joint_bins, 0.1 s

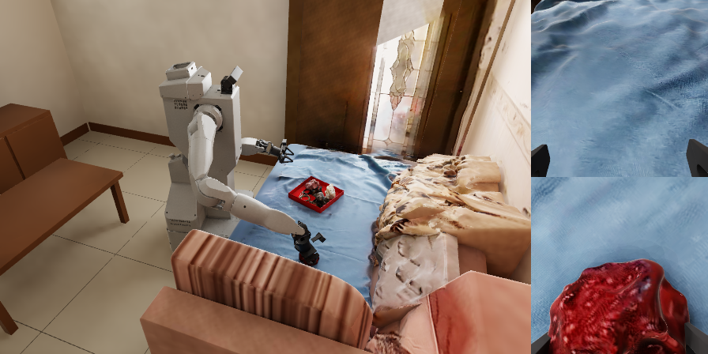R joints -46 -72 66 70 -38 -36 44, 592 -591 23, 27 17 -95, 56 -83 0, 72. L joints -31 4 2 -127 3 25 0, 445 244 73, 94 0 -34, -1 -100 -2, 89. Torso joints -625. Base. Camera 546 -1788 1302, -11 82 -56, 99 14 0

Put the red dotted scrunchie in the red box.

128 127 129 132 128 124 128 189 128 128 128 128 128 128 128 253 128 128 128 128
